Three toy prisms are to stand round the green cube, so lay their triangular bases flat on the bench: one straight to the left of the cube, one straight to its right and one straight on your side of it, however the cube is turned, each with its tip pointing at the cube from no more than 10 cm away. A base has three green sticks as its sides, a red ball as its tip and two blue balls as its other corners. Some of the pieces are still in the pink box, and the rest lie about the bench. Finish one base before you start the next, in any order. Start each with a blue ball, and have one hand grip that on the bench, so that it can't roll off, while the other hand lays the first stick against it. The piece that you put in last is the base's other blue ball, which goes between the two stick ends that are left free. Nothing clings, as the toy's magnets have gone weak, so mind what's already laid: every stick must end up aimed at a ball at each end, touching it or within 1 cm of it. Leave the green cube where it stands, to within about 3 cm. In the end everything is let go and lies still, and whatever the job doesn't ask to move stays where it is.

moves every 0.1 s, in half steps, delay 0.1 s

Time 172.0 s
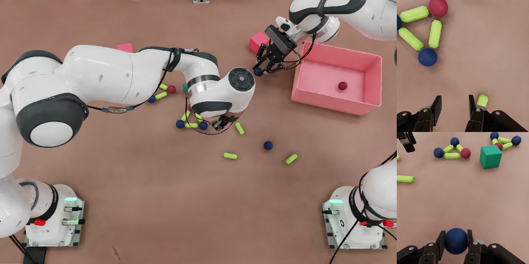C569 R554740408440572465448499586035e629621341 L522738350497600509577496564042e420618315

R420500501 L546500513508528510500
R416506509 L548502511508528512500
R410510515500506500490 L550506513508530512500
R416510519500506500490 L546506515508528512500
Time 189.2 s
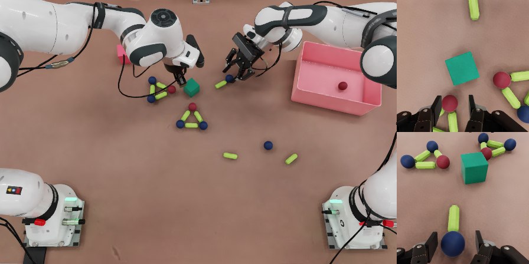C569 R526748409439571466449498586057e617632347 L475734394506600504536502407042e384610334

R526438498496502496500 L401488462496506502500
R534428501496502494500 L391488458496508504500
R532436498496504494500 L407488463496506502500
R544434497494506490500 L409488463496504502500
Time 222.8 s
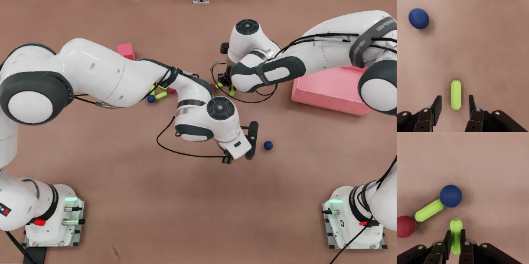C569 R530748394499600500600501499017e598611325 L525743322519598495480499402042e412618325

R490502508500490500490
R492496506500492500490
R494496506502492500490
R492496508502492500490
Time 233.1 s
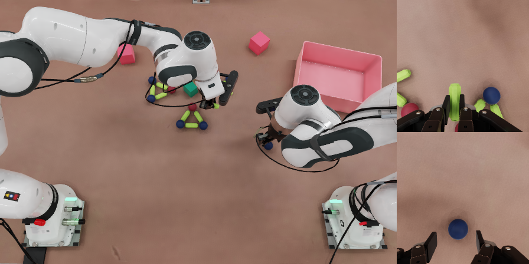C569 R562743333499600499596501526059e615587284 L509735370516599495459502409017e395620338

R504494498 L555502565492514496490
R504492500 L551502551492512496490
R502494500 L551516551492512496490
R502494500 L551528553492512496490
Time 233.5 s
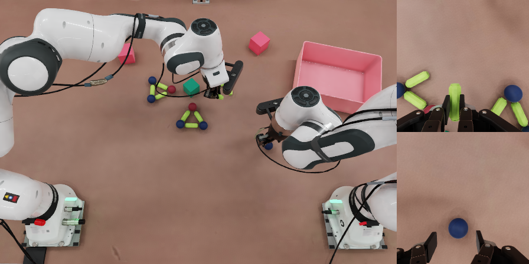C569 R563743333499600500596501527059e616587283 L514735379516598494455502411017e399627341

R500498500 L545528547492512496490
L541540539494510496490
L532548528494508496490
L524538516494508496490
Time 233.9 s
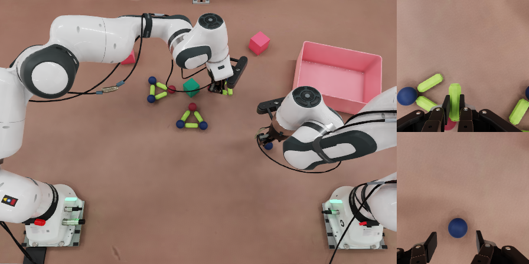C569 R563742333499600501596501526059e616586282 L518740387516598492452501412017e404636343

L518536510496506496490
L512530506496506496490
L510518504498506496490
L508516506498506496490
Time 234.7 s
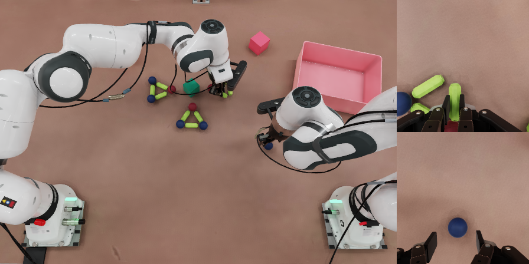C569 R563742333499600501597501526059e616586282 L519750389515598490451498413017e408644344

L508506506500506494490
L510504508500506494490
L510504508500506494490
L510504508500504494490
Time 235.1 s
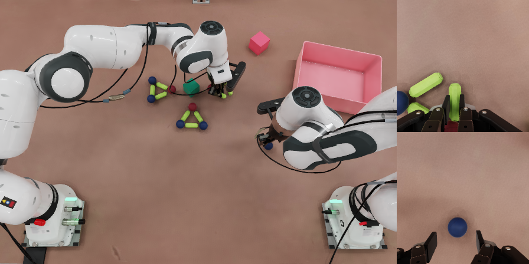C569 R563742333499600500597501526059e616586282 L518752389514598489451498413017e408645345

L510504506500504494490
L510500504500504494490
L512498504500504494490
L512496504500504494490
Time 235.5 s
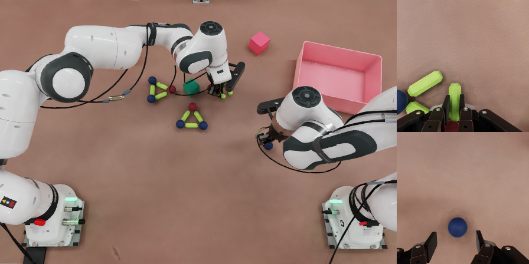C569 R563742333499600500597501526059e616586282 L518753390514598489451498413017e408646345

L514494504502504494490
L514494504502506494490
L512496502500504494490
L508496500
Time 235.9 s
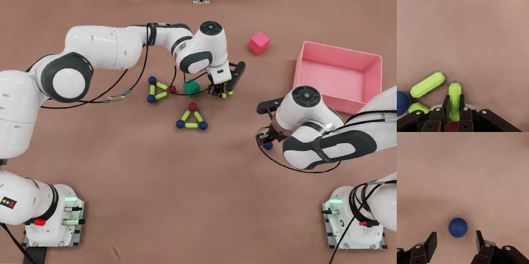C569 R563742333499600500597501526059e616586282 L519753390515598490450499414017e408646345

L504498498
hold
hold
hold
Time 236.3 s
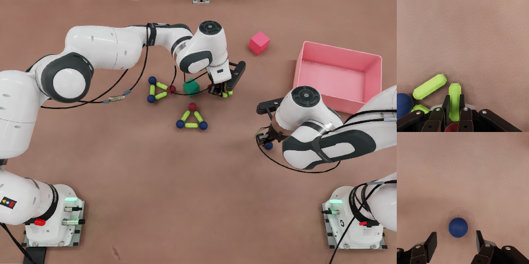C569 R563742333499600500597501526059e616586282 L519753391517598490449500414017e408646345

hold
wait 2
R502514502 L498502500
R502528502 L498504500
R500538502 L498508500
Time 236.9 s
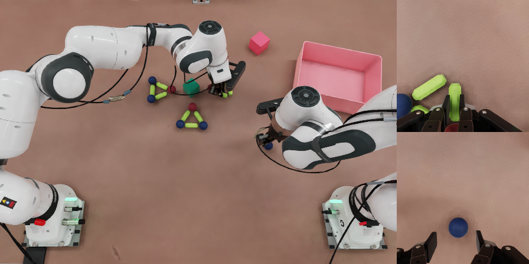C569 R562743332499600500597501526059e616587283 L519753390517598489449499414017e408646345

R502546504 L500508500
R502544504 L500508498
R500538506 L500506498
R500530508
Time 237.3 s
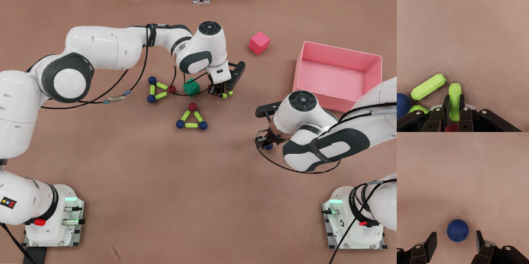C569 R563748332500600500597500526059e613588289 L519754390517598489449499414017e408647345

R500524510
R502518510 L500502498500500500518
R502516508 L500502498500500500518
R502510506 L500502498500500500518
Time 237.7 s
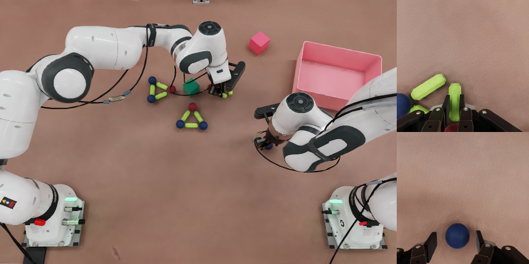C569 R562751332500600499597500525059e611590294 L519754390517598489449499414021e408647345

R502506506 L500502500500500500511
R500502504
R500502504
R500500504 L500480502
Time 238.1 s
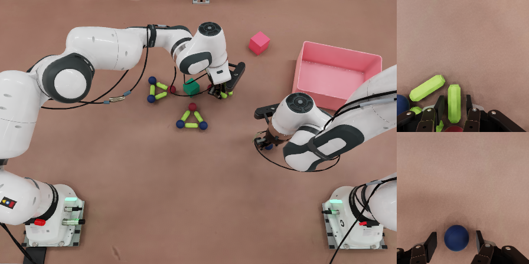C569 R563752332500600499597501525059e610590295 L519754390517598489449499414035e408647345

R500502504 L500462502
R502502502502498500460 L492434500
R502502500502498500460 L480408498
R500502498500498500460 L470406496
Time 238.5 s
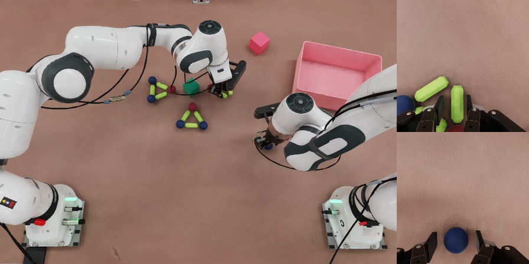C569 R563752333500600500597500526051e610590295 L521751391519598489450500414035e408646345

R500500496500500500460 L440410491502502508500
R500500496500500500465 L414420483502502510500
R500500496500500500465 L396426476500502512500
R500500496500500500465 L408446475500502510500
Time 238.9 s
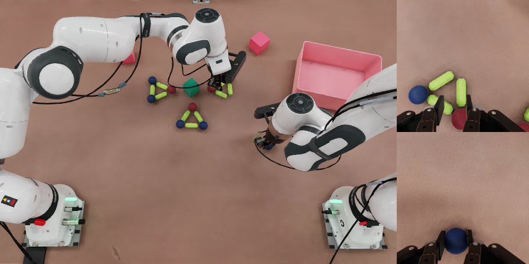C569 R563753333500600500597500526035e610590296 L518740392519598491450502414035e404638344

R500500496 L398458474500502512500
R500500496 L392470472500502512500
R500500496 L382474470502502510500
R500500496 L402478474502500508500
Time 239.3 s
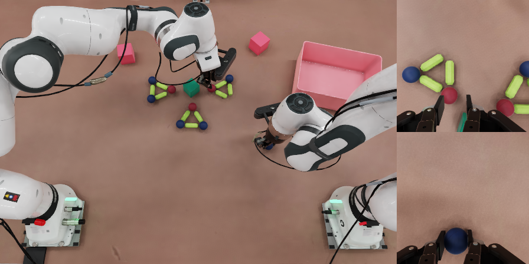C569 R563753333499600500596500526035e610590296 L507735391516598491449500414035e396629344

R502488496 L398478476502500508500
R502476498 L392480474504502508500
R502464498 L386480474504502508500
R504462500 L404482475504502508500
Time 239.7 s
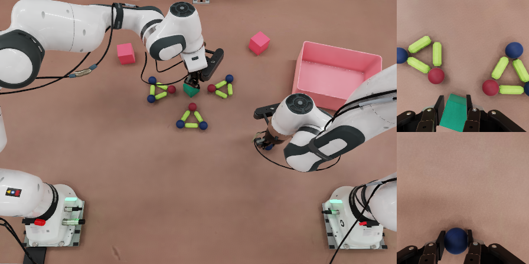C569 R562752332499600500597501526035e610590295 L495733390514599491450499414035e389622342

R500448518500496498490 L398482474504500508500
R495436536502492498490 L396482474504500508500
R487426550502490498490 L386482472506500508500
R487436544500492498490 L404482475506502508500
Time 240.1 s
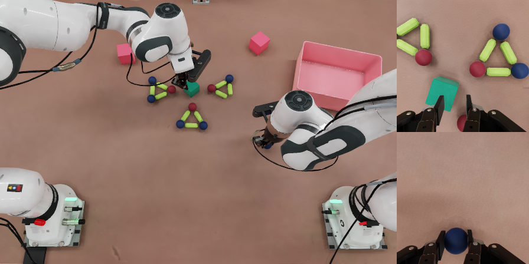C569 R560748334499600500596501526035e611589292 L483733389512599492450499414035e382615339

R479448554500490500490 L398482476506502508500
R473460566498488500490 L396482474506502510500
R463468581498486500490 L388482472506500510500
R471476570498488498490 L402482476504500508500
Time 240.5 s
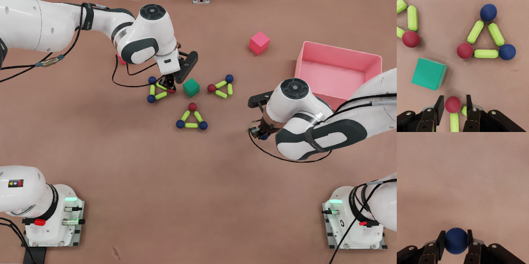C569 R556742341499600502595500530035e613588290 L472732388510599493449499414035e376610335

R467490577496486498490 L398482476506500510500
R463500581496484498490 L396482476506502510500
R457504591494484498490 L388484474506502510500
R465504579494486498490 L404484475506500510500
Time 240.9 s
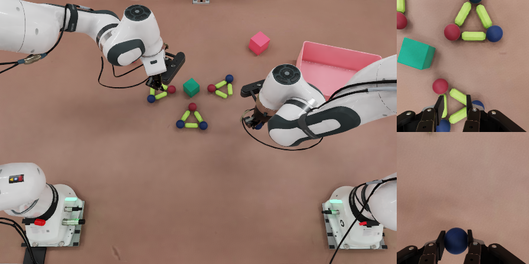C569 R550739351499600502594500535035e611590294 L460731387508599494449499414035e371604330

R463504581494486498490 L398486476506500510500
R461504585496484498490 L394486476508500510500
R455500593496482498490 L386486474508500512500
R463500579496484498490 L400488478508500512500
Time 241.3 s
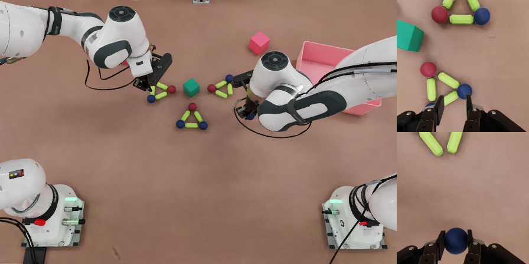C569 R544740361499600502592500539035e608593303 L449730386507600495449499414035e368599324

R461504581496484498490 L396488476508500512500
R461506583496484498490 L396488476508500512500
R463506579496484498490 L400488476508502512500
R463512579496484498490 L400490478508500514500
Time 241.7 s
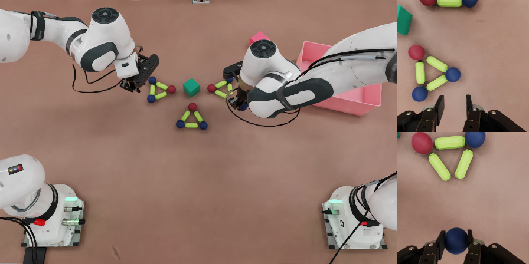C569 R537741371499600501590500544035e605598310 L438729385506600496449500414035e366595317

R465516575498486498490 L410492479508500514500
R475514558498488498490 L428492481506500514500
R481522546496490498490 L448494483506500512500
R487526534496492498490 L462496485504500510500
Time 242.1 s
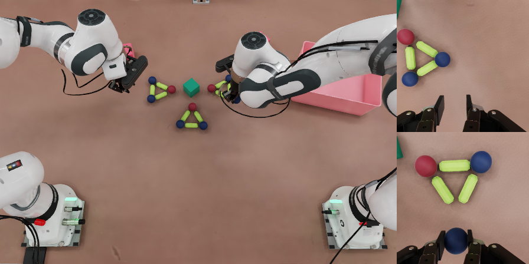C569 R532743380499600501588500548035e602603317 L429728384504600498449500414035e366592310

R492520526496492498490 L472498486504500510500
R494518522498492498490 L474498486504500508500
R494514520498492498490 L474498486504500508500
R494508518500494498490 L474498488504500508500
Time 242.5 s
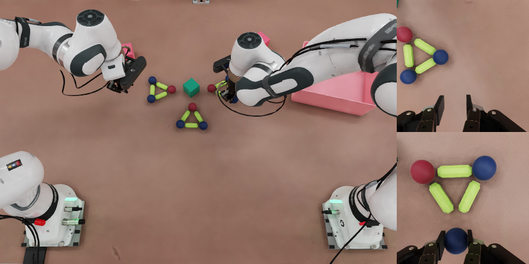C569 R531748382499600500587500549035e600607321 L428728384504600498449500414035e367591308

R492508518 L476496490504500508500
R492508518 L482496494504500506500
R494504518 L490494498
R494504518 L496496500
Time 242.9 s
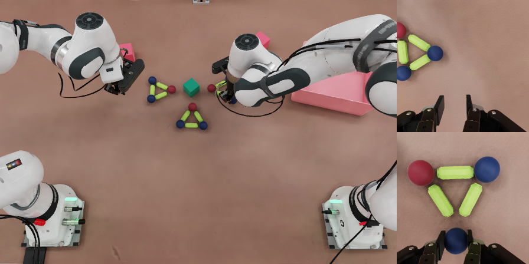C569 R531750382500600500587500550035e599608322 L425728382501600499450500414035e369590306

R494502518
R494502518 L504500502
R492502518 L504502502
R494500518 L506504502
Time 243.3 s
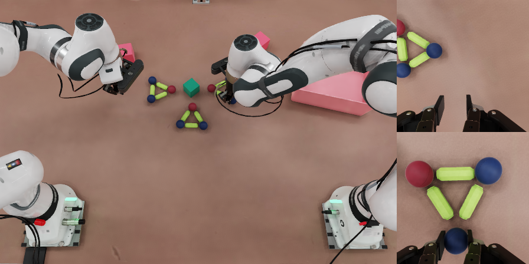C569 R530752383500600500587500550035e598609323 L424727382499600501449500414035e370589303

R494496516 L506504502
R496494516 L506504500
R496494514 L506504500
R496494514 L506504500
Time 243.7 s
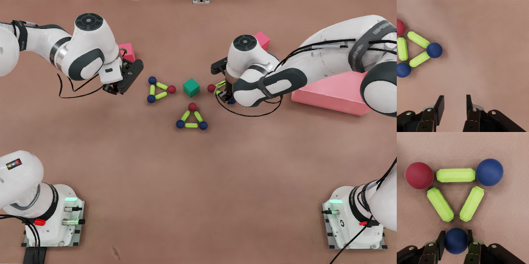C569 R530752383500600500587500550035e598610323 L424727382499600501450500414035e370589303

R498496512 L506504500
R500496508 L506504500
R502498504 L506504500
L506502500
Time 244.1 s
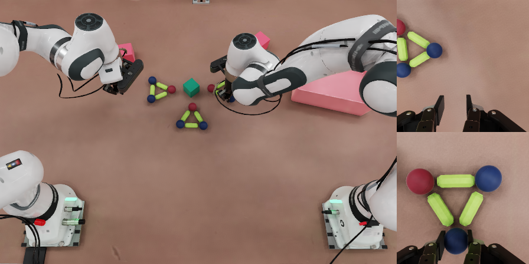C569 R529752385500600501587500550035e597610324 L424727382499600501450500414035e370589304

R504500498 L504502502
R504500498 L504500502
R502498498 L502498504
L500498504
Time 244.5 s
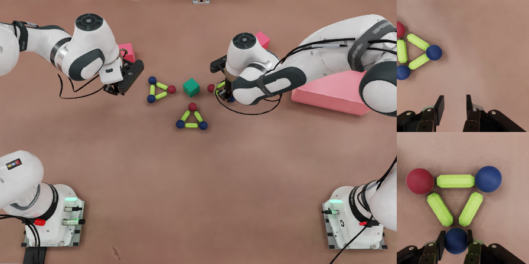C569 R529752385500600501586500551035e597610324 L425728382501600500450500414035e369589304

L498498504
hold
hold
hold
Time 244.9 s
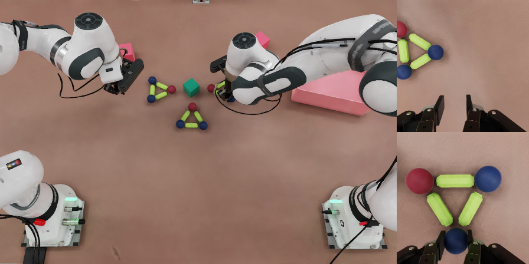C569 R529752385500600500586499551035e597611324 L425728382501600500450500414035e369590305

hold
R500502500
R498504500
R498506500
R498508500
R498508500
R498508500
R498506502
R496506502
R496504502500500502523
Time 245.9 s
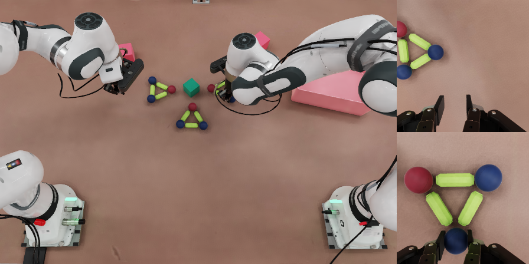C569 R530752385501600500586499551035e597611324 L425728382501600500450500414035e369590305

R496504502500500502523
R496504502500500502523
R496504502500500502517
R496502502
